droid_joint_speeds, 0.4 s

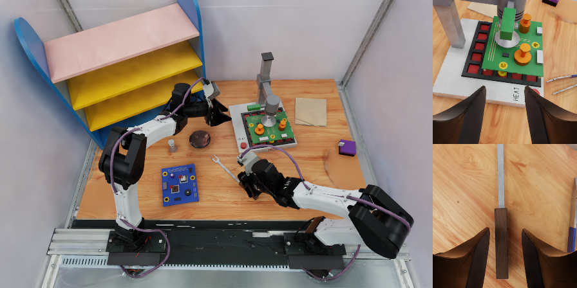R joints 48 71 25 4 5 5, 207 -85 50, 54 51 -67, 67 -74 -2, 39. L joints -22 112 76 19 50 9, 436 -9 181, 27 -94 -20, -95 -29 8, 45. Camera -180 -12 966, 52 4 -85, 2 -100 -4

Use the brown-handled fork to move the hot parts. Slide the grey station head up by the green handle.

[0.00, 0.01, 0.00, -0.01, 0.00, 0.00, 0.58, -0.13, 0.35, 0.45, -0.04, -0.09, -0.02, 0.54]
